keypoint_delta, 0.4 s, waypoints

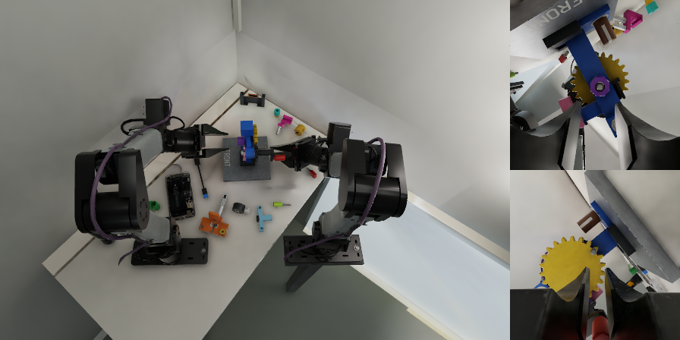R 69 764 469, -74 44 51, 2 77 -64, 16. L -84 720 468, 73 58 35, -3 -49 87, 36. Camera 837, 1 88 47, 100 -1 0

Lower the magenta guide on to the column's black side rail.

R504494499502506497502499503 L500500500500498504500502496
